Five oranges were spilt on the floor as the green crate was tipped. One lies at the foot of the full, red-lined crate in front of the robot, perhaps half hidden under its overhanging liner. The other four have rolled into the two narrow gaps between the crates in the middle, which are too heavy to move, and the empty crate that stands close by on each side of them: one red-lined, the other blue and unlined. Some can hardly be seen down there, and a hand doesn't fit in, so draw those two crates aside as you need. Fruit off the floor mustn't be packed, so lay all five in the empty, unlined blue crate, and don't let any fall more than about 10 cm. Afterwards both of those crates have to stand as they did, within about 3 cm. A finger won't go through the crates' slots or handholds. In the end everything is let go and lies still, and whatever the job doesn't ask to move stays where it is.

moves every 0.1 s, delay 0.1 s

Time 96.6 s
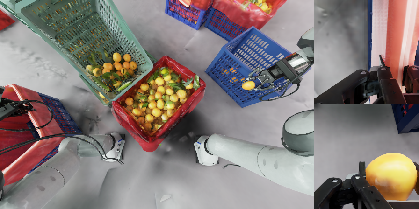C573 R635647323447582478445486583053e605563244 L297656287498600497428496431015e386568209

R528484518505490492490
R527483518504491493490
R528487516504492494490
R529489517503493495490
R530492517502494496490
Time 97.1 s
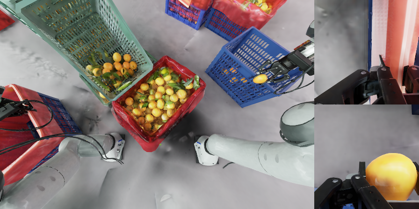C573 R650640330462590477432489572053e608564250 L297656287498600497428496431015e386568209

R530494518502495497490
R530497519501497499490
R530499518
R529504519500500502490
R528507519500501502490
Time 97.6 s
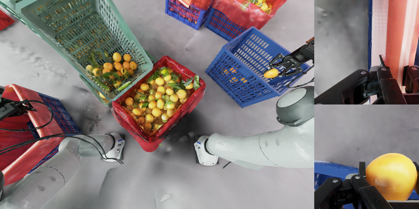C573 R666639338466591477428491569053e615570262 L297656287498600497428496431015e386568209

R525512517500502502490
R523517517500502502490
R517524515 L502500501
R515527513500500502490 L504500503
R510530510 L511501508
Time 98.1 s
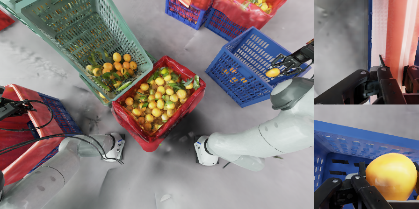C573 R680650345463590476431491572053e624580275 L297656287498600497427496431015e386568209

R508532509 L515501511
R505534508 L522500516
R503533507 L524500518
R503534506 L528500520
R502534506 L528501521
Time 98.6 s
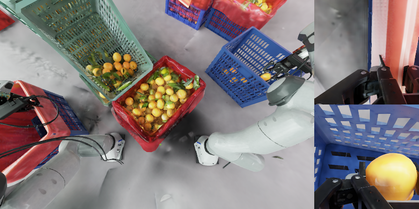C573 R684666347463590476431491572053e628585279 L307656295498600497427496431015e387568208

R502535507 L528500521
R502534507 L528500521
R503534507 L529500521
R503534506 L529501521
R503535507 L528501522
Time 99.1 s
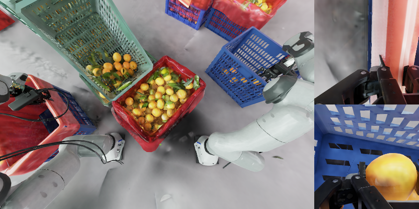C573 R686684348463590476431491572053e630590283 L321656305497600497427496431015e388567209

R503535507 L528501522501499499490
R503534507 L528501521
R503534507 L528502521
R501519506 L516502513
R501517506 L514502512
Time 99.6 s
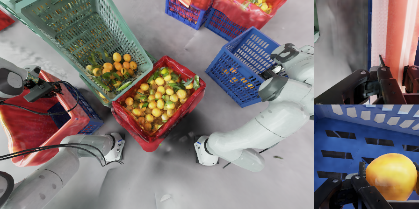C573 R689702349463590476431491572053e634597287 L335656316498600497428497431016e389567211

R501515507 L514501511501500499490
R501522506 L519501514
R500515506 L512502509
R499508506 L507502505
R499505506 L508502506
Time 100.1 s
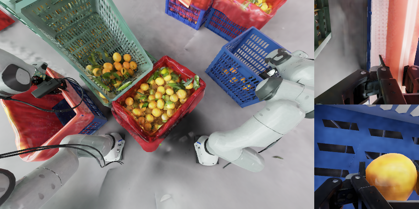C573 R690710350463590476431491572053e636602290 L341656321498600498427497431016e389566213

R499511504 L510502508501499498490
R500511505 L509502507
R499507505 L506502505
R498505505 L507501505
R499506505 L508502506
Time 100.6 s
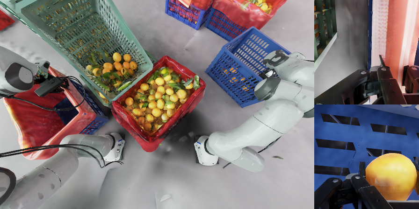C573 R691714350463590476431491572053e637604291 L344656324499600499428498431015e389566214

R499508505 L508502506
R499505505 L505501504
R498501505 L502501502
R498498505
R497499504
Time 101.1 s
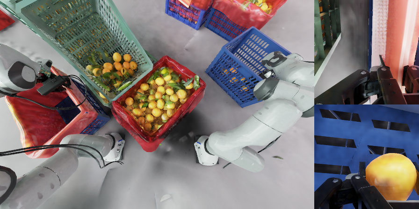C573 R691717351463590476431491572053e637606291 L347656325499600499428498431015e389565215

R497499503
R498499502
hold
hold
hold
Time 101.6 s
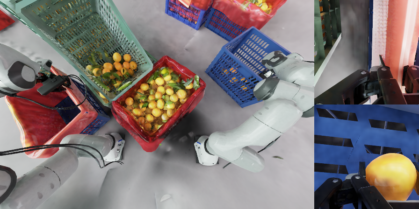C573 R691716351462590476431490571053e637606291 L347657325499600499428499431015e389565216

hold
hold
R500500501500500500518 L500500499500500500540
R500499501500500500518 L500500499500500500540
R501499501500500500518 L500499499500500500540
R501498500500500500512 L500498499500500500535
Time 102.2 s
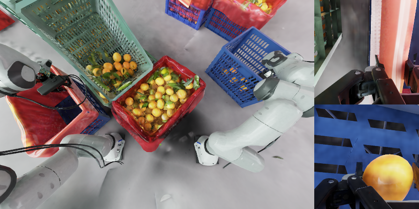C573 R691716352462590477431490571064e637605291 L347656326500600499428499431029e389565216

R499492500500498500500 L500492499500500500526
R497486500501496500500 L501487499500500500517
R494467502503492499500 L502468500500500500508
R491454503504488498500 L502453500
R490443503504487498500 L502442499
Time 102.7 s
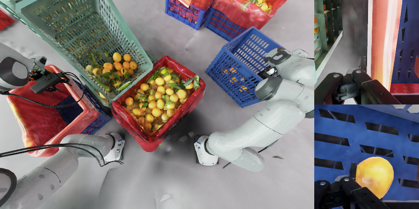C573 R689707353465591477425487565071e635601289 L346647326499600500428499430060e389566214

R489444503503486498500 L502444499
R493456502503488499500 L502463500
R494464502502490499500 L502480500
R495468501502491499500 L502491501
R497478501502494499500 L502492501
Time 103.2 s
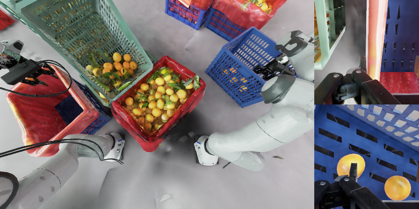C573 R685682355472593477412486546071e627588283 L346627325500600499428499430060e390566213

R496476502502495499500 L502495500
R496474501502493499500 L501501501
R494464503502491498500 L501502501
R495472501501494499500 L501501501
R496477501501494499500 L501501501
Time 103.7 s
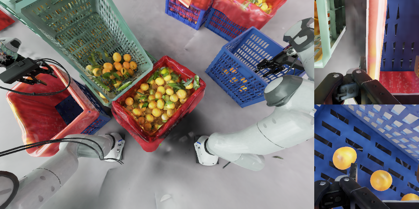C573 R682666357477595478407486534071e624583279 L346625325500600499428499430060e390566214

R497476502502492499500
R494464504503491499500
R495472501501494499500
R493479504501493499500
R488480508502489499500
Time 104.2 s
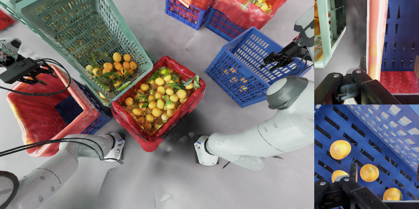C573 R680653358481596479403485521071e621579276 L346625325500600499428499431060e390566214

R483468511504488498500
R490478504502493499500
R488488506502493499500
R482491512503489499500
R482488512503492498500
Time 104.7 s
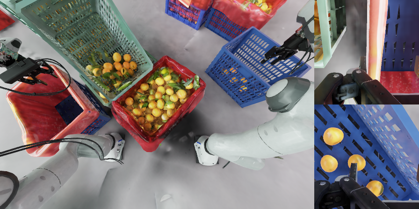C573 R672643363486597482401486502071e618577274 L346625325500600499428499430060e390566214

R480490509502493498500
R480497512503490499500
R471499519504488498500
R469497517503489497500
R472500516503489498500
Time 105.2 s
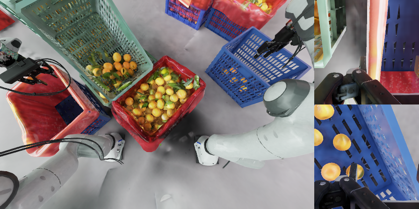C573 R659638370491599486402489483071e612574272 L346625325500600499428499430060e390566214

R473501517504489498500
R472501517504490498500
R472500516504490498500
R471500517503489499500
R472500518503489498500
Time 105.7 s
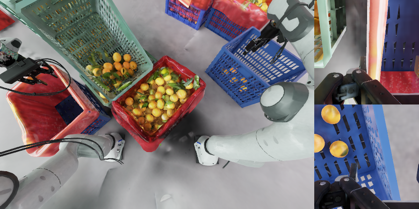C573 R644638379496600492407493463071e607572271 L346625325500600499428499430060e390566214

R485500510502494499500
R487500509502495499500
R487501509502494499500
R480500512502493499500
R489501506501496499500
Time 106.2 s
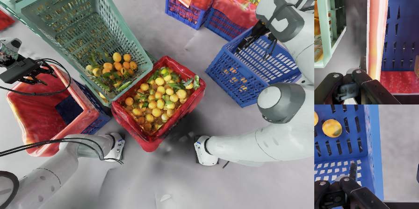C573 R633638386498600496413497451071e605572271 L346625325500600499428499430060e390566214

R496500505501498499500
R495500505501497499500
R490501506501496499500
R493501505
R496501504501498500500
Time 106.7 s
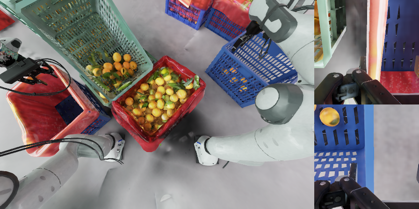C573 R628638388500600498416499445071e603572272 L346625325500600499428499430060e390566214

R495500504
R494500505501498500500
R494501505501498499500
R497501504
hold
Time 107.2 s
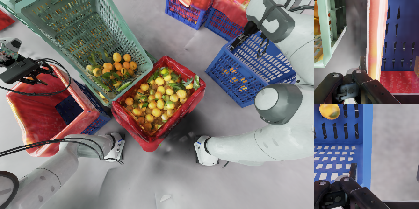C573 R625637390500600500418500442071e603572272 L346625325500600499428499430060e390566214

R502501500
hold
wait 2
R504510503500500500484
R507520505500501500484
R510531507500501500487
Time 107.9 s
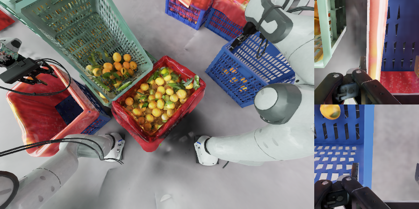C573 R626640391500600500418500443063e603572273 L346625325500600499428499430060e390566214

R510533507
R505519504
R503516502
R501515501
R502521501
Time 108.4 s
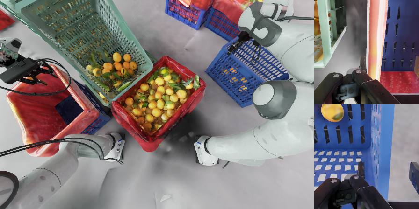C573 R630652393501600500418500443055e604575276 L346625325500600499428499430060e390566214

R502515502
R501508500
R500507499
R500507499
R500504500500500500460
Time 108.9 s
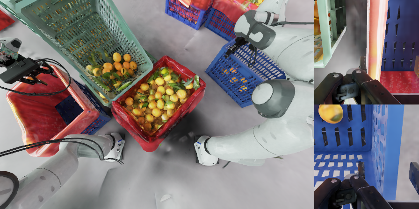C573 R630659393501600500418500443055e605575277 L346625325500600499428499430060e390566214

R500501500500500500460
R500500500500500500460
R500500500500500500460
R500500500500500500467
R500500500500500500476
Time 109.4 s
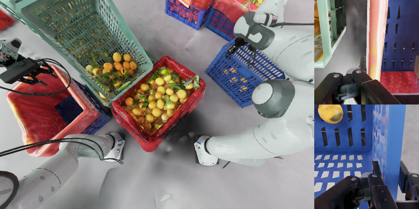C573 R630660393501600500418500443019e605575277 L346625325500600499428499430060e390566214

R500500500500500500485
R500500500500500500485
R498497500500500500485
R497494500501500499490
R495490500501500498490
R493487500502500497490
R495488501
R498493500
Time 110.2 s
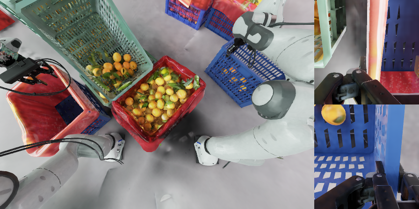C573 R629658393503600501418503443015e604575276 L346625325500600499428499430060e390566214

R501496501
R501496501
R501496501
R501496501
R501496500
R500497500
hold
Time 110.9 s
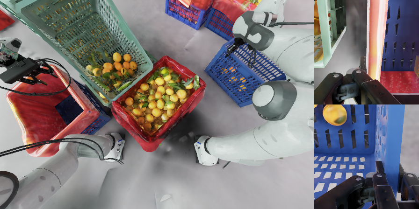C573 R628657393503600501417504444015e603574275 L346625325500600499428499430060e390566214

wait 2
R497499500
R494499500
R486500500
R480500499500499500490
R472500499500498501490
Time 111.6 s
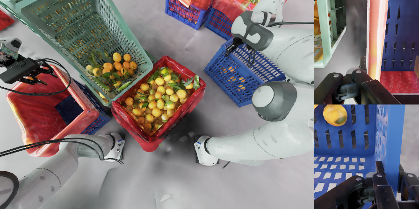C573 R625657393504600501418504443015e603574275 L346625325500600499428499430060e390566214

R469500499500498501490
R466501500500498500490
R464501500501498500490
R464500500501498500490
R466500500501498500490
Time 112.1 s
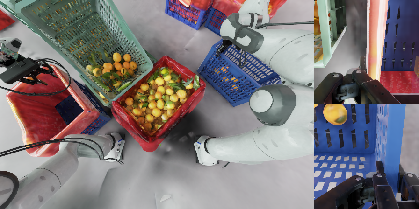C573 R608657393503600501421503439015e599572273 L346625325500600499428499430060e390566214

R466500500500498500490
R465501500500498500490
R465500500500498500490
R466500499500498500490
R466500499500498500490
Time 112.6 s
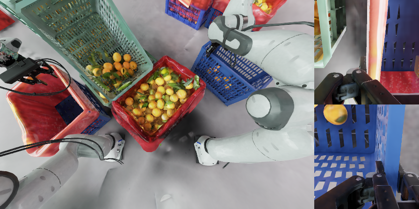C573 R590657392503600502423504436015e595572272 L346625325500600499428499430060e390566214

R466500500500498501490
R465500500
R465500501500498501490
R464501501
R464501501
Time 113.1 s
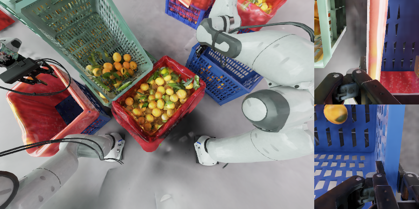C573 R572656391503600502426503433015e591572273 L346625325500600499428499430060e390566214

R465501501499499500490
R465501500
R479501501
R482501502
R483501501500500501490
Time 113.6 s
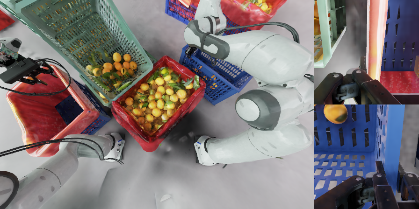C573 R557657391503600501427503432015e587574275 L346625325500600499428499430060e390566214

R477501501
R484500500
R490500501
R491501501499501501490
R488502501
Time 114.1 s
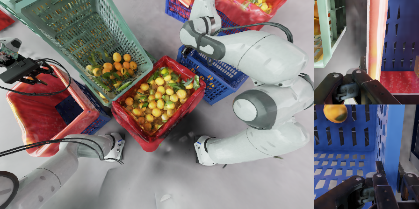C573 R550657391502600501427502432015e585575276 L346625325500600499428499430060e390566214

R488501501
R491501500
R491501500
R490501500
R490501501
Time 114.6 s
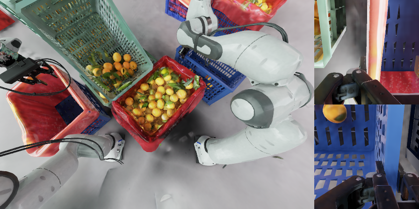C573 R546657391502600501427502432015e584576277 L346625325500600499428499430060e390566214

R494501501
R497501501
hold
hold
R499500500499500501540
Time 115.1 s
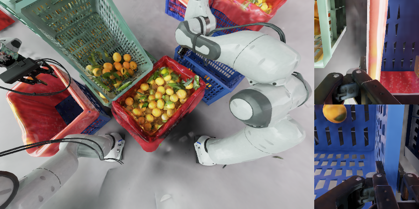C573 R544657391502600501427502432015e584576278 L346625325500600499428499430060e390566214

R499500500499500501540
R500499500499500501540
R503503499499500500535
R501497500500500500526
R499489499500499500517
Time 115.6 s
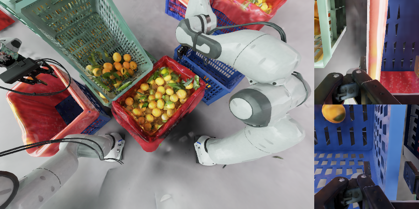C573 R544656392501600500426501432047e584576278 L346625325500600499428499430060e390566214

R501470499500500500508
R501455499
R501445499
R500446498
R500463500
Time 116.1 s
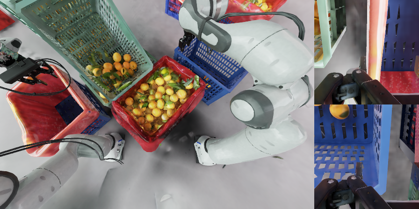C573 R544635391500600501426501432060e584576277 L346625325500600499428499430060e390566214

R500476501
R500494501
hold
R500504500
R500503500
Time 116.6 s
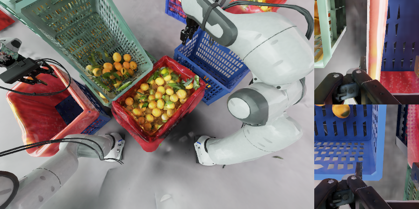C573 R544625391500600501426501432060e583577279 L346625325500600499428499430060e390566214

R500503501
R500502501
hold
hold
hold
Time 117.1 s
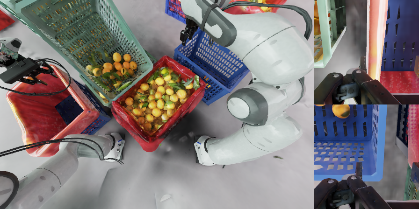C573 R544626392501600500427501432060e583578280 L346625325500600499428499430060e390566214

hold
hold
hold
hold
hold
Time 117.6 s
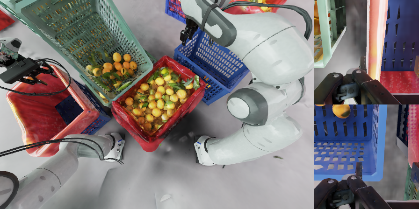C573 R544626392501600501427501432060e583578280 L346625325500600499428499430060e390566214

hold
hold
hold
hold
hold
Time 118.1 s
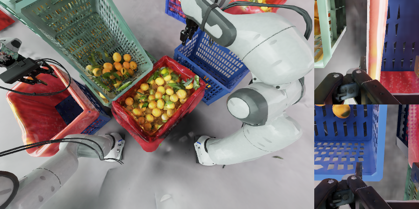C573 R544626392501600501427501432060e583578280 L346625325500600499428499430060e390566214

done
